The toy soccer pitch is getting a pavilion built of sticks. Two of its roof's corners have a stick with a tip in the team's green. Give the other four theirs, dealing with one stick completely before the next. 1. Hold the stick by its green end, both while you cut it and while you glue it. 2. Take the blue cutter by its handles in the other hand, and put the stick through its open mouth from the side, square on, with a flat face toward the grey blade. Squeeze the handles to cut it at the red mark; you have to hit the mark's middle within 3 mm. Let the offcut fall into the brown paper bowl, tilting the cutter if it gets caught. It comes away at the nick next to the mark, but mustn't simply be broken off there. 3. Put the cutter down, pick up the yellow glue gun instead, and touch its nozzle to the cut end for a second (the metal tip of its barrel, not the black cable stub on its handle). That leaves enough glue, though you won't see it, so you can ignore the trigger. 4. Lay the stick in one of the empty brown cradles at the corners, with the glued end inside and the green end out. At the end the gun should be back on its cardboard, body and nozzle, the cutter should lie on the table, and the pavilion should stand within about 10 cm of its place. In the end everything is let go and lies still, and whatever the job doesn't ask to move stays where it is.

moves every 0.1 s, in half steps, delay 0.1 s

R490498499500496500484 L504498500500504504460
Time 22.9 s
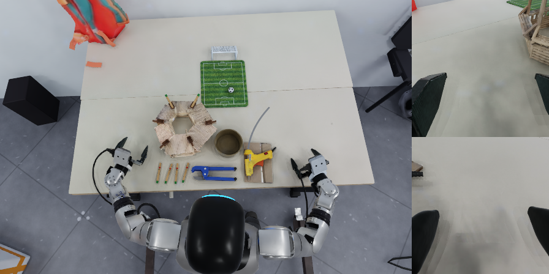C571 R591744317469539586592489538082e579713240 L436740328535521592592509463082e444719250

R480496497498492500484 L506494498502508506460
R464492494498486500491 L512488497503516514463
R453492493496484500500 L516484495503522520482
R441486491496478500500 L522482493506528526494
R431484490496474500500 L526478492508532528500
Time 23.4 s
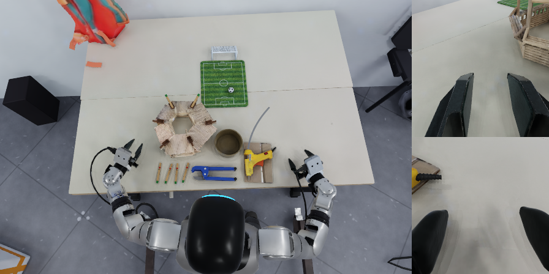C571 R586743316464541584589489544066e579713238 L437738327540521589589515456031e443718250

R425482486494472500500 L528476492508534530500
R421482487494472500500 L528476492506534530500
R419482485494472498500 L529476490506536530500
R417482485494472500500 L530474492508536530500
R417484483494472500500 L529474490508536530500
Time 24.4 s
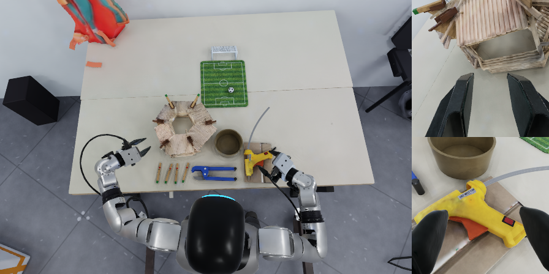C571 R551736309433548557561493579066e581711237 L450728323569539561538552424031e437710255

R419494479494472498500 L529480486508536528500
R419494479494472496500 L529480486508536528500
R420498477494474496500 L529482484508536528500
R422498476494474496500 L529484482508536530500e485466511
R424502476494474496500 L531486482508536530500e484462509
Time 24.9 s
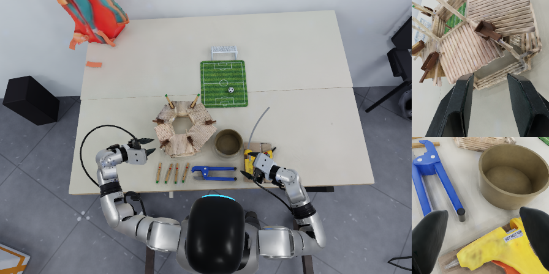C571 R533734305423551539543495590066e581711244 L456724319574552543503561421031e436706258

R425504478494472496500 L535484482510536525500
R429506478492472494500 L537488482509536521500
R431508478492472494500 L533490480507536524500
R439512478492474492500 L529496478508536528500e493466512
R447514479494476492500 L531500476508536528500e491462511
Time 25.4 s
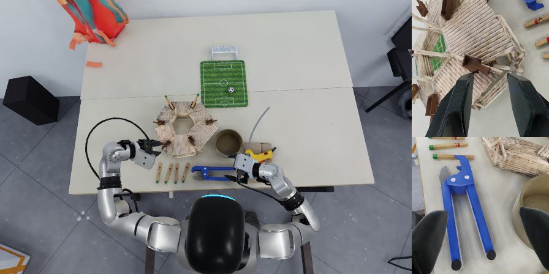C571 R517734301419554520523498597066e578712254 L464722315571565526469563429031e434700261

R461514486494480492500 L530506472506536526500
R469514490494482494500 L536510468503538524500
R480512493496484494500 L528514468504536526500
R486510497498488496500 L526514470506536528500
R490504501500492498500 L524518471506536528500e499476510
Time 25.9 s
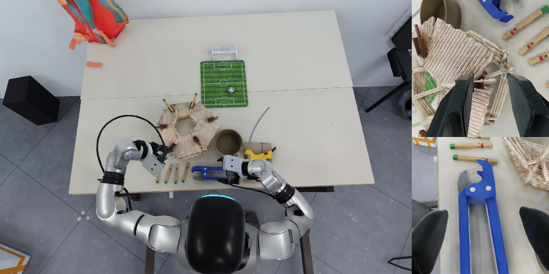C571 R510737298419559506508502600066e574712260 L470723309561578510438556444031e433695263

R494500502 L524516473508536528500e499472512
R494496502 L520522469506536528500
R496496502 L522526469506536526500
R496496502 L516524473508534526500
R496494504 L515522475508534528500e507492516
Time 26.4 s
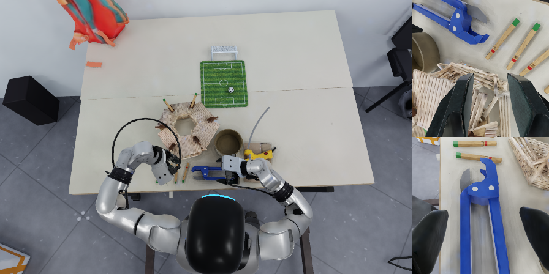C571 R509737297420559503506503600066e574712261 L475727302546589500417543466031e433692266

R496496502 L513522477508534528500e507488520
L511528475506534528500
L511532475504534528500
L507526484506530528500
L504514494505520520500e509490518
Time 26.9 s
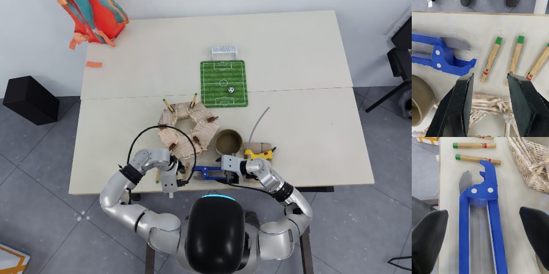C571 R509737298420559504506502600066e573712262 L479734295524597493403524496031e436693270

L502512496505518518500e507484518
L500514494503516516500
L503518490503518516500
L502510498505512512500
L502508502505514514500
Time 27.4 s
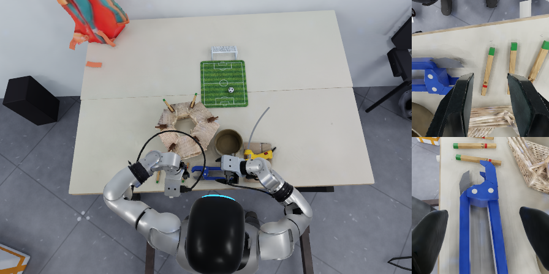C571 R509737298419559503506502600066e573712262 L479737292511599492401511512031e438692274

L502508504505516516500e513486521
L502508504505516514500e513480523
L498510500503510514500
L498510498500504508500
L502502504
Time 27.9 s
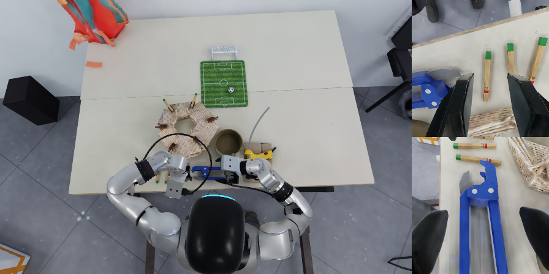C571 R508737298419559503505502600066e573712262 L479739291500600493403502523031e440690277

L502496508
L502496508
L502496508
L502496508
L502496508
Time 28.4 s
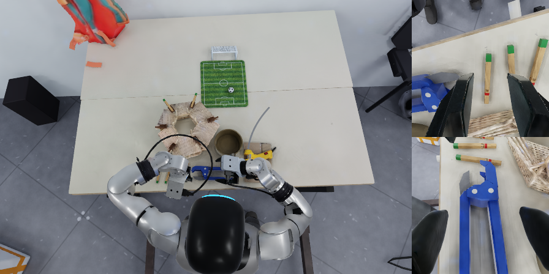C571 R508737298419559503505502600066e573712262 L479739291499600493403501524031e441691277

L502498506
L500498504
hold
hold
hold
hold
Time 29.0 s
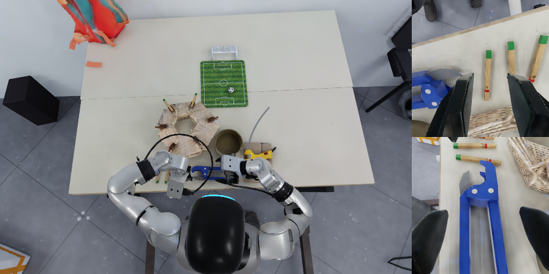C571 R508737298419559503505502600066e573712262 L480739292499600494403500523031e441691278

hold
R496514498 L500516500500502502491
R492530494 L500530498500502502491
R492540494 L500540496500502502495
R494540496 L498536496
R494534498 L498530496e504494506
R496522498 L498520496e502484506
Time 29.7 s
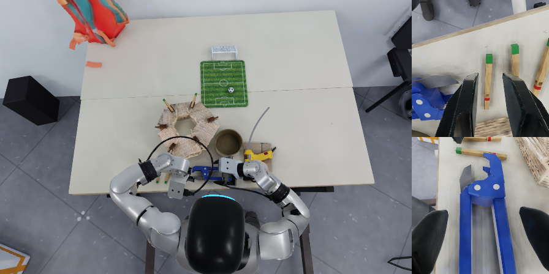C571 R507742297419559503505501600066e572714260 L480744292499600495403500524022e441693278

R498518498 L496520492
R498518498 L497522488
R496520496 L498520494
R498520496 L500518494
R498518496 L498518494
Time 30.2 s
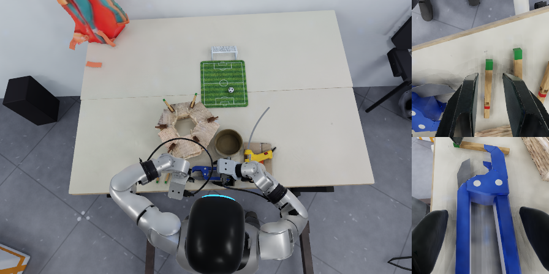C571 R506746297420559503505501600066e571715260 L479748292498600496403499524022e442692278

R498520498 L498518494
R498514498 L500514494
R500510498 L500508494e502494504
R500506496498500500477 L500506492498502500478e502492504
R500504496498500500477 L498504492498502500478
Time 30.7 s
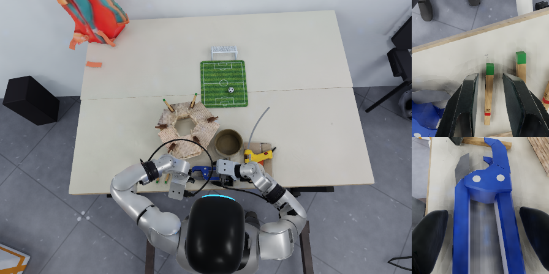C571 R505748297420559503505501600061e570716260 L479750292498600496403499524015e442693278

R500504496498500500488 L499506490496502500492
R500504496 L500504492496502502495
R500504496 L500504492496502502495
R502504496 L500504494498500500495
R502502498 L500504494
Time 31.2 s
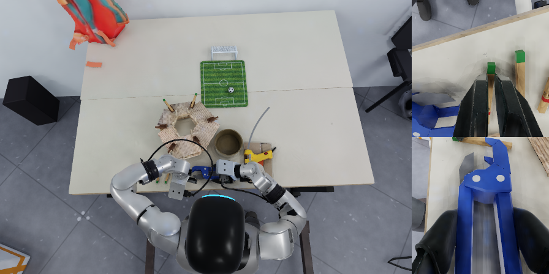C571 R505748297420559503505501600046e570716260 L479750293498600496403499524006e442692279

L500504494
L500504492
L500504492
L500504494
L500504494
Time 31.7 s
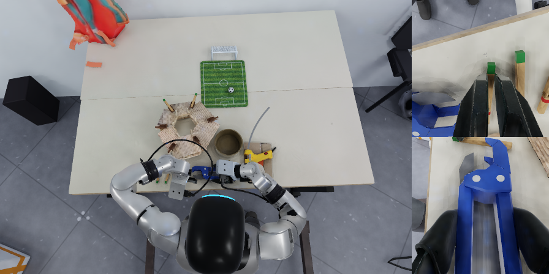C571 R505748297419559503505501600046e570716260 L479750293498600496403499523006e442692279

L500504494
L500504494
L500504494
L500504494
L500504494
L500504494
L500504494
R500492500 L500488494
R500482500 L502470494496500498495
R500468500 L508466492493488486495
R500456502 L518470495492478474495
R511446511504496508500 L524474497494470466495
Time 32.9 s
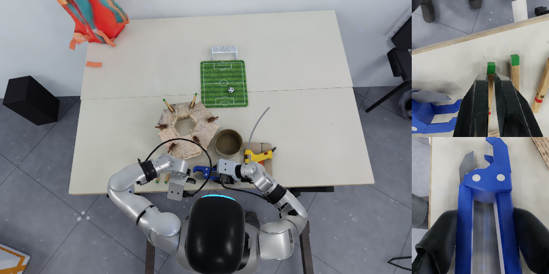C571 R507747296421562503507504600046e571715260 L479747291501600493402503520006e441690277

R523444521507496510500 L532476498494470464495
R542448532506498508500 L534474500494468464495
R548446539508500508500 L538474502492468464495
R532458530508500508500 L526480504497478476495
R532460534508500508500 L528480504497478476495
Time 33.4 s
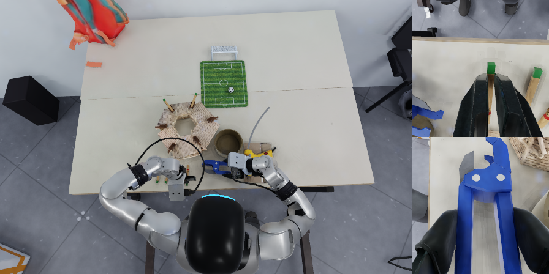C571 R516740301421561504509505600046e575711261 L484743289526596489403526497006e437688273

R541460542508500508500 L532478506496474472495
R532466538508500506500 L526480506497480476495
R529466544508502506500 L529478508497478476495
R533466554508502506500 L533476510496474472495
R529470548510502505500 L527480510497478478495
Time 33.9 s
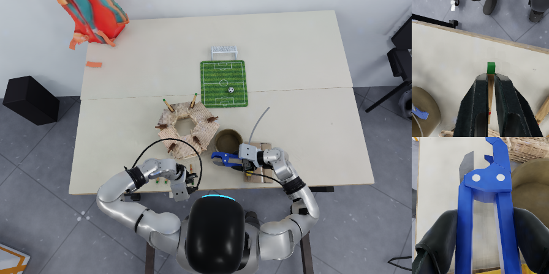C571 R524737308420560506511505599046e577708263 L489741289543590491411541480006e435687270

R529476552510504503500 L529478512497478476495
R532478562510506503500 L535474514494474470495
R534482570510508501500 L541472516494468464495
R530488564508506502500 L541470520494466464495
R523490553510504499500 L541470524494466466495
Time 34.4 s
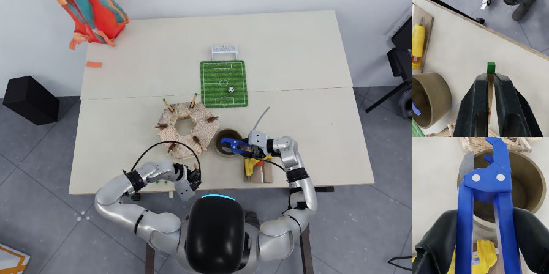C571 R532735320421560512517504598046e575705268 L496738290562578497427556460006e434688268

R519492543510504499500 L542468526494466466495
R510490525508500500500 L540468528494466464495
R499486516508498502500 L540468526494466464495
R492484508508496502500 L538466530494466464495
R490482509508494502500e504484506 L538466530494466466495
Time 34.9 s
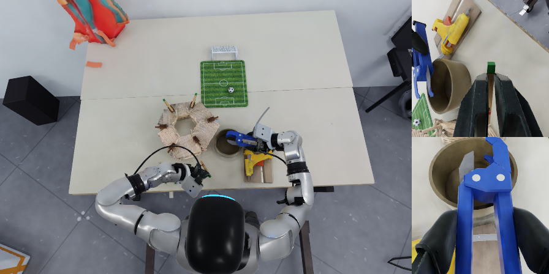C571 R537736326422560515522503598046e573703272 L504734294577563509452567443006e434690267

R490482509508494502500e506484506 L536466534494466466495
R490480509508496504500 L534466534494466466495
R492486504506498504500 L530464536496466466495
R496488504 L528462536496464466495
R498492504 L526462539496464466495
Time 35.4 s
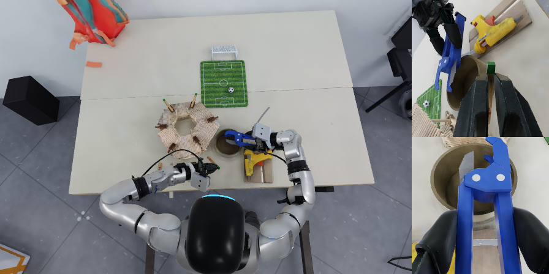C571 R535735326421560515519501598046e573702273 L512728301586541529490570430006e435695268

R500496502 L524462539496466466495
L520462541496466468495
L519460543496464468495e520540503
L517460543494464468495e522544501
L513458545496464468495
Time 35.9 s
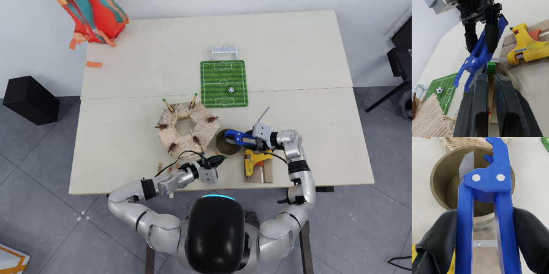C571 R535734326421559515519500598046e573701273 L518722308584523550526564428006e439702269

L509458548498464468495
L509462544498464468495
Re506490502 L505464544496464470495
Re506488502 L503468546494462470495
L503470544494462470495
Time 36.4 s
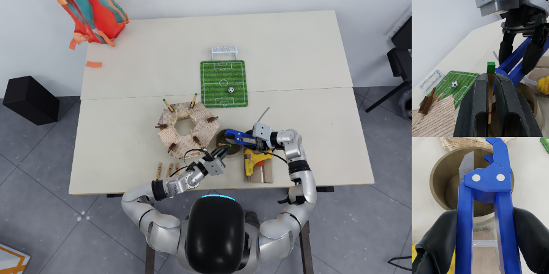C571 R535734326421559515519500598046e574701273 L521715317571507570558550436006e447712270

L500472542494464470495
L500474538494464472495
L500478534494466472495
L497484524497476480495
L495486522497476482495
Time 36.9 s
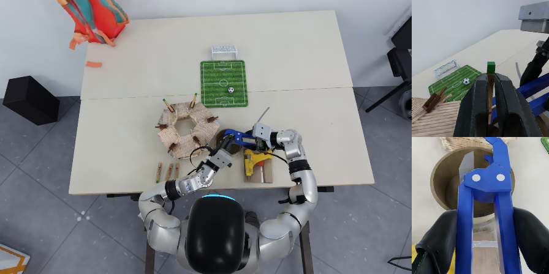C571 R535734326421559515519500598046e574700273 L523711324551498586582531452006e458719271

L499484520497476482495
L503484518497478480495
L499488520495474478495
L501486518494470472495
L501486514494472472495
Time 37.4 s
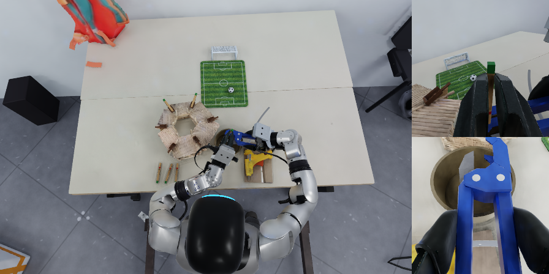C571 R535734326421559515519500598046e574700273 L523711328534497594593516466006e466723271

L497488512497474478495
L495488510499480484495
L498488506499484486495
L498488504502490492495
L500486500504496494495
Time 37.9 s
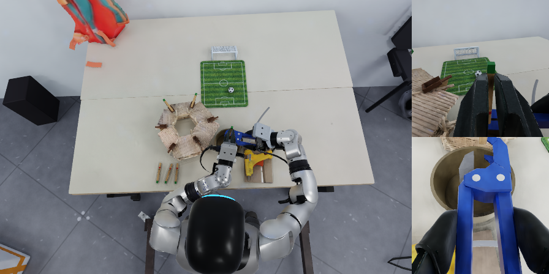C571 R535734326421559515519500598046e574700273 L523711330519499598598502481006e475725269

L500486500506498498495
L502486500506500498495
L502486500
L502486498506502498495
L502488498
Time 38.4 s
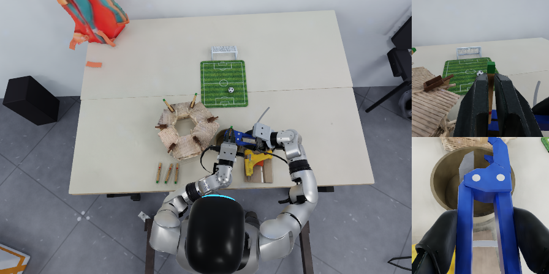C571 R535734326421559515519500598046e574700273 L523711330517499599599501483006e475725269

L502488498
L504494500
L502496500
hold
hold
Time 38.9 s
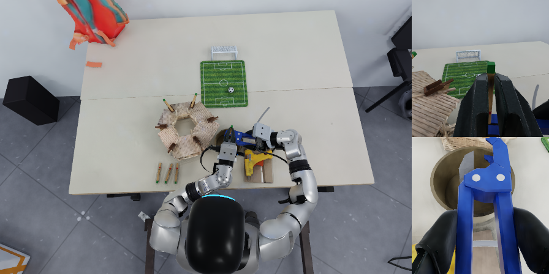C571 R535734326421559515519500598046e574700273 L523709330517497598599501483006e475725269

hold
L504512498
L508524494500500502495
L506536496
L502538498
L500528500
L500524500
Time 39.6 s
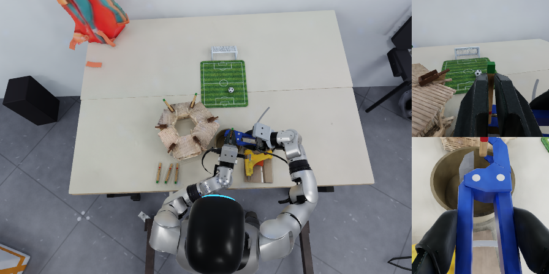C571 R535734326421559515519500598046e574700273 L524714329517496598598501483006e475725267

L500522500
L498524500
L498518498
L498518498
L498520500
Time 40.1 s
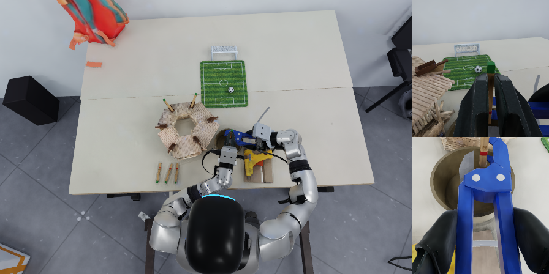C571 R535734326421559515519500598046e574700273 L524717329517496598598501483006e475726266

L498520500
L498516500
L500510498
L500508498
L500506498
